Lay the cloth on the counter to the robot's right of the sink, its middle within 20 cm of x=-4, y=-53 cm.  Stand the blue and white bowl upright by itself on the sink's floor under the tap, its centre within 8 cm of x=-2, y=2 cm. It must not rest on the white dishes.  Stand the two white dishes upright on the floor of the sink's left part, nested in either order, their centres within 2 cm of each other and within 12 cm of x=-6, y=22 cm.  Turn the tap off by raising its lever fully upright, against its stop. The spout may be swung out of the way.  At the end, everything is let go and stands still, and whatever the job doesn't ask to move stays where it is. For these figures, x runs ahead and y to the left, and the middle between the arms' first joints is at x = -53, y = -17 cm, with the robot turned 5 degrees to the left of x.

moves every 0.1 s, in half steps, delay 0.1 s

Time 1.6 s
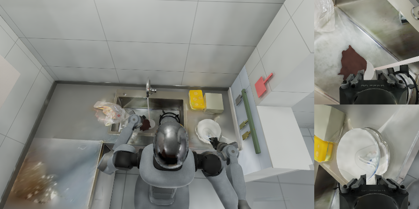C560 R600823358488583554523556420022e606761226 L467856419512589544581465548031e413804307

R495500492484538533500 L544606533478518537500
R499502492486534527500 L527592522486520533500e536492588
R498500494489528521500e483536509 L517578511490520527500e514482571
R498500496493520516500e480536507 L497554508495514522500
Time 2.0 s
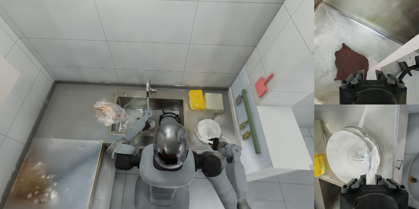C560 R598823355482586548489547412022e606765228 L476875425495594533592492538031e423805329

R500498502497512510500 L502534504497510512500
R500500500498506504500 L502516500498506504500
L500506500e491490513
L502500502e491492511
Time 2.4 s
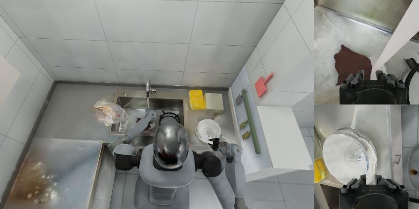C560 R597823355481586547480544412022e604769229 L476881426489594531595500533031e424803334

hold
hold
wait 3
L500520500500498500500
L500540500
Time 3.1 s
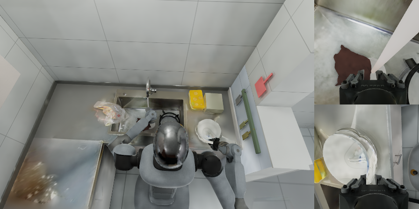C560 R597823355481586547480544412022e604769230 L476881426489594531594500533031e423803335

L500554496500496502500
L498558498e507498508
L500550496e503496512
L494534502
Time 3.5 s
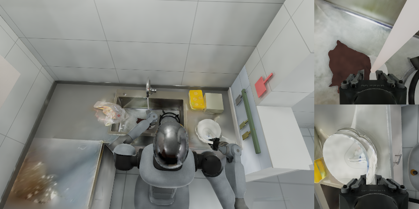C560 R597823355481586547480544412022e604769230 L477891426489594531594500534031e425803335

L494520504
L498516498
L498512496
L498508496
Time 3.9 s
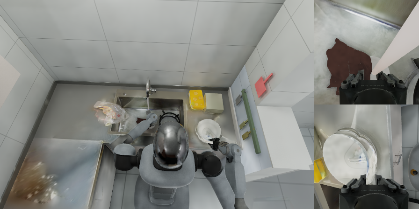C560 R597823355481586547480544412022e604769230 L476895427488594532594500535031e426803336

L500506496
L500506496
L500504494
L500504494
L500504494
L500504494
L500506494500498500469
L500508494500498500469
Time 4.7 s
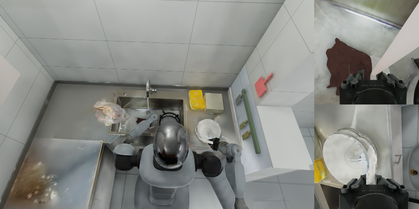C560 R597823355481586547480544412022e604769230 L476895427488594532594500535025e426803336

L502508494498500500481
L496508494498500500491
L498506496498500500491
L498506496498500500491
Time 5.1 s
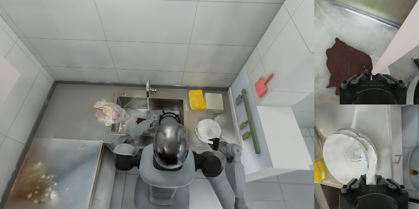C560 R597823355481586547480544412022e604769230 L476896427488594532594500535009e426803336

L498506496e492494507
L498506494e492494507
L496506494
L498506494
L498506494
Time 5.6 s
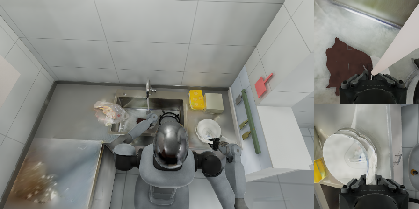C560 R597823355481586547480544412022e604769230 L476896427488594532593500536009e425802337

L498506494
L498506494
L498506494
L493494492500500498491
L487480491500500496491
L481460491503500492491
L480444495505502490491
L475430490507502490491
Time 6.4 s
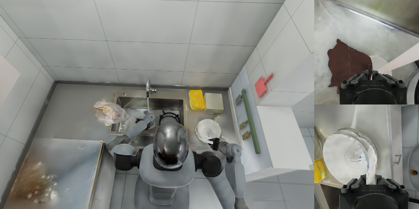C560 R597823355481586547480544412022e604769230 L474892425491594532593497536009e420801335

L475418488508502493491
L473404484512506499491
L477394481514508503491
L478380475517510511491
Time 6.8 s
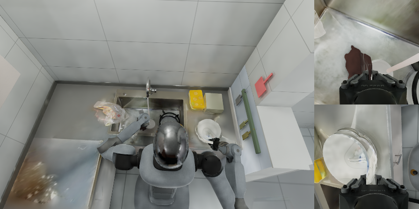C560 R597823355481586547480544412022e604769230 L466874422495592538594492533009e406796328

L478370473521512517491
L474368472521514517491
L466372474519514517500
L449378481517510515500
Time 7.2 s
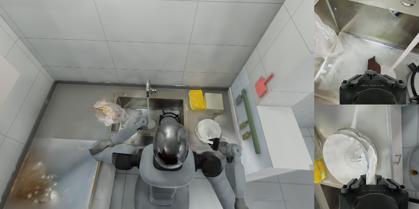C560 R597823355481586547480544412022e604769230 L458849417487585550597500525000e396788324

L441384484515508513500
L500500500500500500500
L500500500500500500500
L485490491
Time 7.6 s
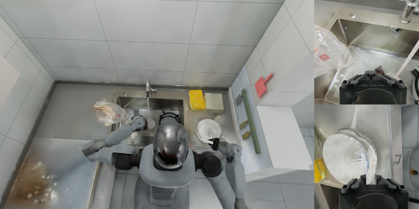C560 R597823355481586547480544412022e604769230 L452837415484581556597504522000e388781322

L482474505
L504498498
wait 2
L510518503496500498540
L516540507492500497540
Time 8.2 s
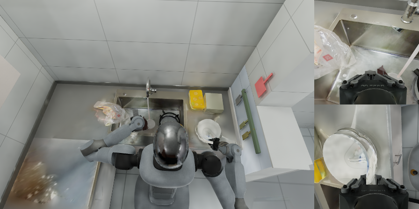C560 R597823355481586547480544412022e604769230 L450835415483581557597505522000e387780321

L519566515488500495540
L523582519486500495540e522514529
L525602524484498495540e532520538
L528614528482498495534
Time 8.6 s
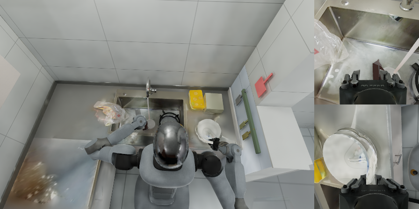C560 R597823355481586547480544412022e604769230 L456849418487586549598503521060e393785326

L528618526480500495519
L524614526480498495507
L517596521482498495500
L513580517486498497500e530504538
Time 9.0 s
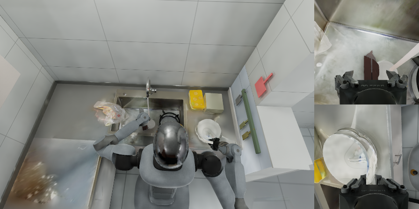C560 R597823355481586547480544412022e604769230 L463872422492592538598501520086e402791333

L505554514492498499500e514492535
L503534510494498500500
L500516506
L500504502
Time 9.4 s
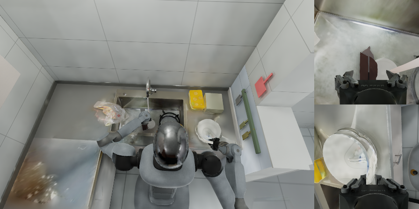C560 R597823355481586547480544412022e604769230 L465882425493594532598500521086e406791338

hold
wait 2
L500516500
L500532502
L498546498
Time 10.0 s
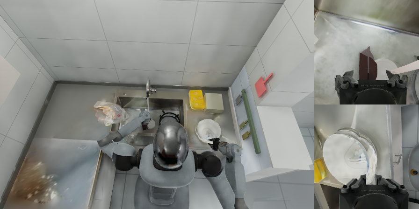C560 R597823355481586547480544412022e604769230 L465884425493594532598500521086e407792338

L496550498
L496544496e503498508
L496536498e501494512
L494526502
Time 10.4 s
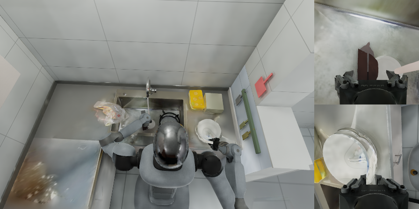C560 R597823355481586547480544412022e604769230 L466892424493595532598500521086e409793339

L494524504
L500516502
L498512500
L498506502
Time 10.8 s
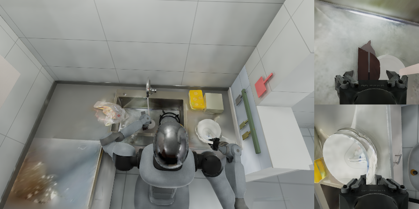C560 R597823355481586547480544412022e604769230 L465896425493595532598500521086e410793340

hold
hold
hold
L500498500502500500460
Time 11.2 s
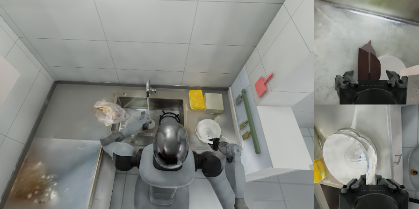C560 R597823355481586547480544412022e604769230 L465897425493595532598500521086e410793340

L500496500500500500460
L502496498500500500460
L498496500500500500460
L498496502500500500460e492490507
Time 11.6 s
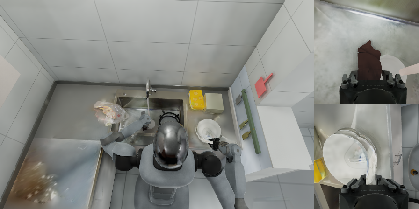C560 R597823355481586547480544412022e604769230 L466897425493595532598500521061e410793340

L496498502500500500460e491488509
L496496504
L496498502
hold
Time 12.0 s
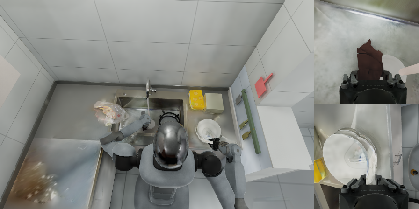C560 R597823355481586547480544412022e604769230 L466896425493595532598500521060e410792341

hold
hold
hold
hold
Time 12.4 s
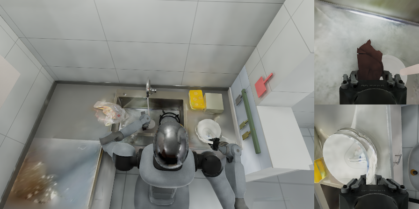C560 R597823355481586547480544412022e604769230 L465896425493595532598500521060e409792341

hold
hold
hold
hold
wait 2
